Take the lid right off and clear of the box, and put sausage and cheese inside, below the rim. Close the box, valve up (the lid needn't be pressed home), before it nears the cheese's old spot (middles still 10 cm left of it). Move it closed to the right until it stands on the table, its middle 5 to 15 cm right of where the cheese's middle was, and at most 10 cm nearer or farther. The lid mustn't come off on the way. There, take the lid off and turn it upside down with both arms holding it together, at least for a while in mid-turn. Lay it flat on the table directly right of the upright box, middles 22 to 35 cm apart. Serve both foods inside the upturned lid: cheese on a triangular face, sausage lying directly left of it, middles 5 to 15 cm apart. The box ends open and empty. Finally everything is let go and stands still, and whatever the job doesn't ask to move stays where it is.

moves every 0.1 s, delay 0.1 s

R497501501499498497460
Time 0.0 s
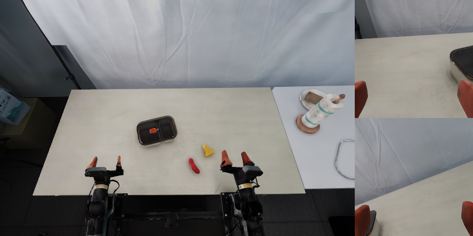C560 R564700322490508599592539506100 L418713322495522597600508503100

R495502503499497494460
R488504507498492486460
R482505510497489478461
R476507514499484470474
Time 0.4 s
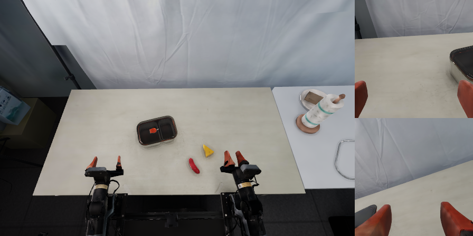C560 R561702323483513598594531512038 L418713322495522597600508503100

R472506515501482465490
R470504516505481463500
R469504517507480462500
R468503517509479463500
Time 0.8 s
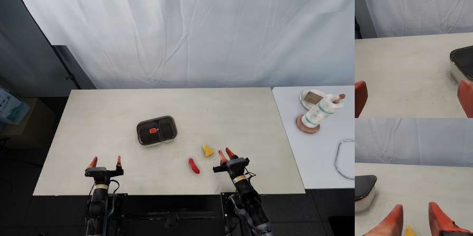C560 R553706328470523593595494532028 L418713322495522597600508503100

R466503516510478463500
R465504516511477464500
R465505516512476465500
R465506515513475466500
